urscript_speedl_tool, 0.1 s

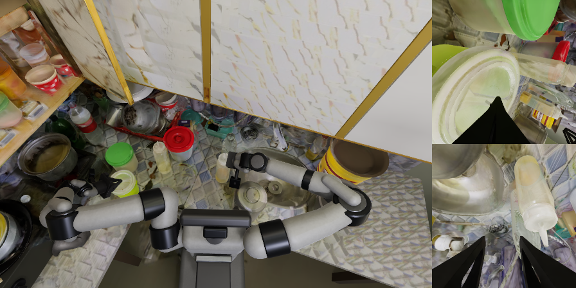R 121 893 469, 10 91 41, -97 0 23, 43. L -439 1013 428, 49 66 58, 42 -75 51, 0. Camera 1167, 2 84 54, 100 -2 0

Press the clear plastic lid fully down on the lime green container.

speedl(in_tool([0.000, 0.000, 0.000, 0.00, 0.00, 0.00]), a=5) # right
rq_move(131) # right
speedl(in_tool([-0.008, -0.023, -0.005, 0.00, 0.00, 0.00]), a=5) # left
rq_move(254) # left
